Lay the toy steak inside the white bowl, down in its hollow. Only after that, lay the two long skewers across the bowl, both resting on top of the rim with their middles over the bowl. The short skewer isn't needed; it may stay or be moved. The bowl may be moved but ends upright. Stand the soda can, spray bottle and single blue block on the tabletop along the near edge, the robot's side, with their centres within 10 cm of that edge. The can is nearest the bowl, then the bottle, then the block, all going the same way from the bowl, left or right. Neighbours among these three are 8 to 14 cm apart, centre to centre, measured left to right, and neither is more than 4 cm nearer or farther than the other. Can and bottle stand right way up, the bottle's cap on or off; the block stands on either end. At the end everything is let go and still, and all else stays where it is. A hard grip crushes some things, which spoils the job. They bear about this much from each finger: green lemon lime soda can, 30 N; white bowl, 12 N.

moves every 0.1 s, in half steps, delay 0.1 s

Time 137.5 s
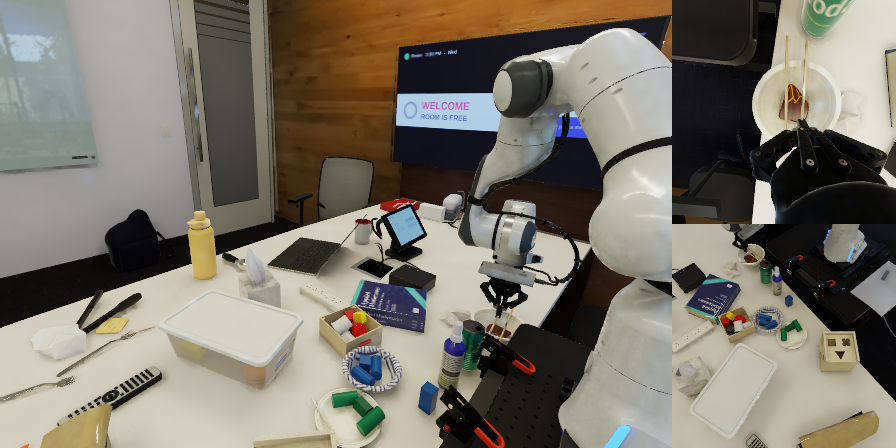C520 R627643459498600493420503559003e599484406

R489502504504500505498
R490502503
R494500501
hold
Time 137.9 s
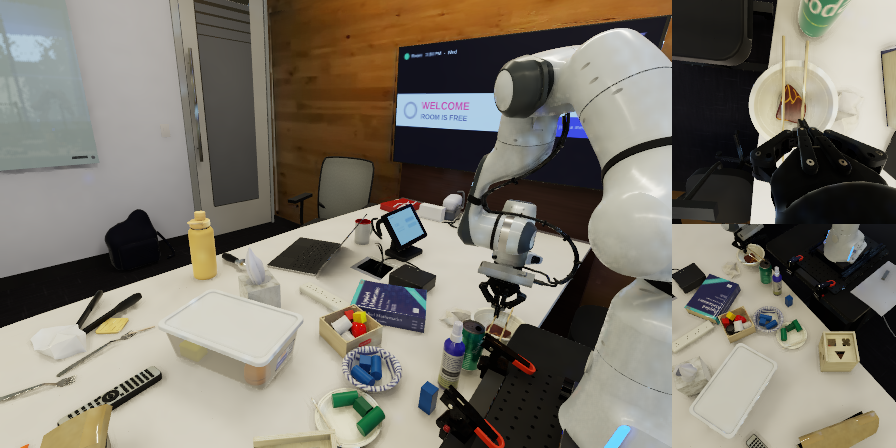C520 R625643460496600494420500559003e599484406

hold
hold
hold
R500498500500500500514
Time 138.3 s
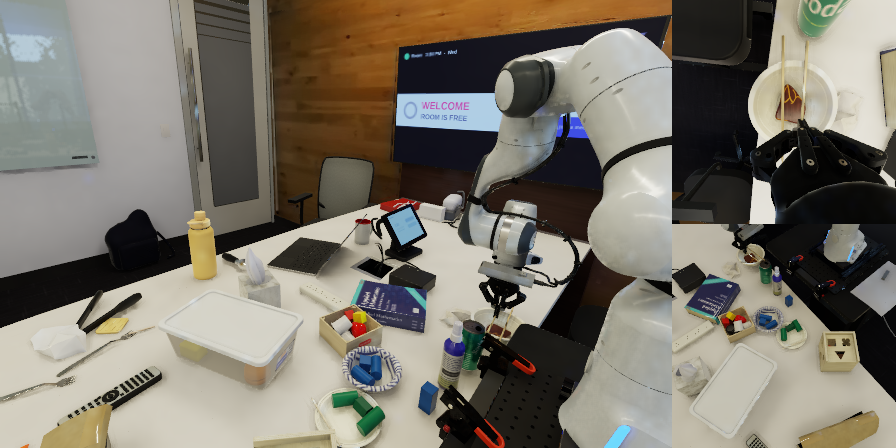C520 R625643460496600494419500559003e600484406

R500498500500500500514
R500498500500500500512
hold
hold
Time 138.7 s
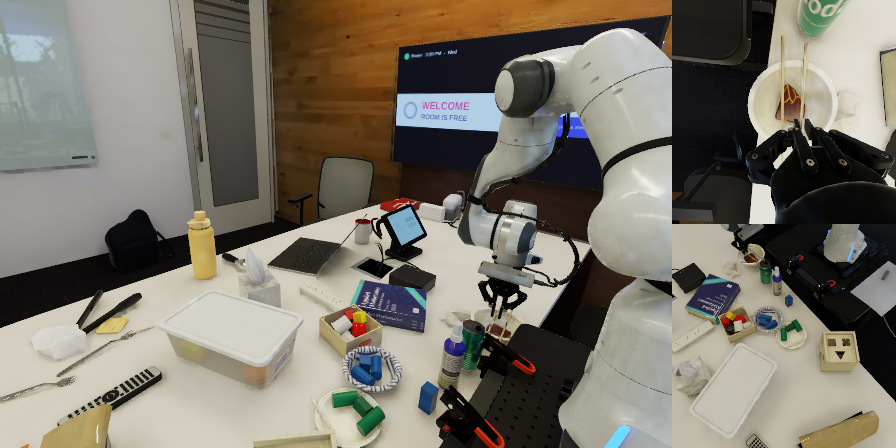C520 R625643460496600494419500559017e600484406

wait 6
R500482500
R500464500
R501438498500500500540
R501414493497500500540
R497396485494498501540
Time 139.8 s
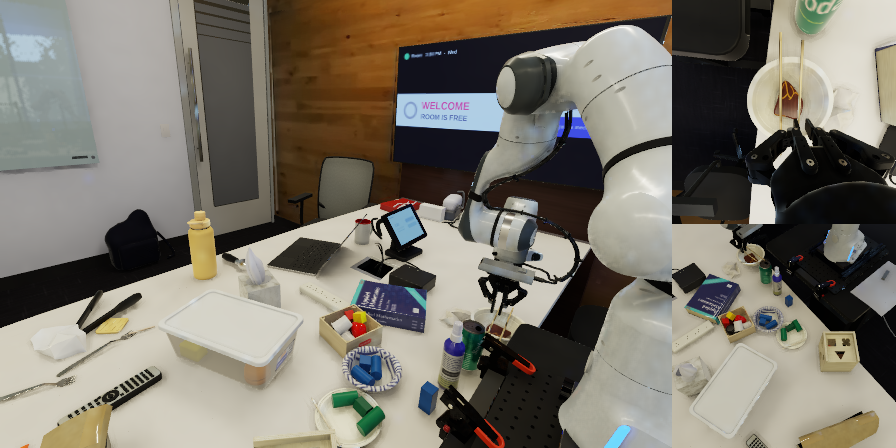C520 R626639463496600496419499559028e599481404

R494388478494500501540
R490386474494502501540
R490388470493502499540
R492392468493502499531
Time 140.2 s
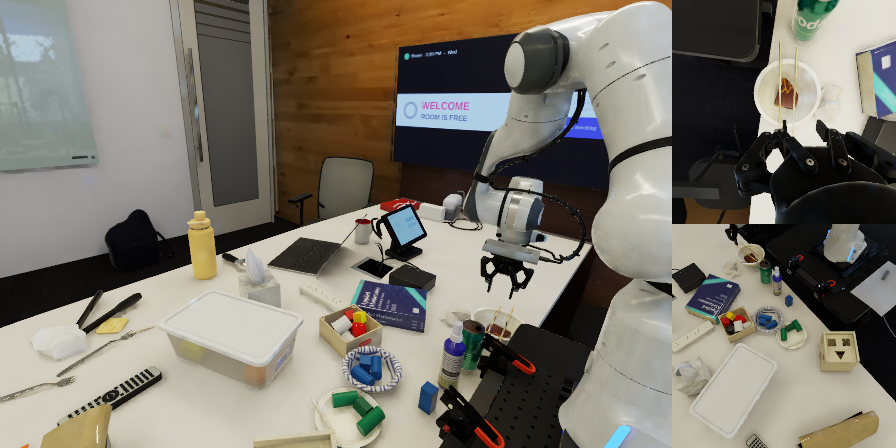C520 R626624464495600496419498558066e599472396

R492396468493502499522
R493426469494502501512
R492454471494502501500
R495478471494502498500
